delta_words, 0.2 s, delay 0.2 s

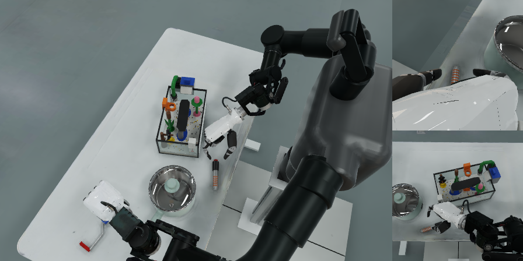R 73 866 406, -1 61 -80, -100 -7 -4, 43, tips -30 93 192, -31 168 206, -32 117 142, -51 122 141, -69 129 139. L -241 800 259, -9 90 42, -76 -34 56, 27, tips 12 99 199, 12 158 209, 20 115 147, 38 118 146, 56 125 146. Camera 1002, 0 86 51, 100 0 0

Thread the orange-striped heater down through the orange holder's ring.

R left 1 down 55 away 21 tipaway 2 cw 4 tipright 2 open 7t500500500 L right 0 tipaway 0 open 5t500501500i500500500l500500500
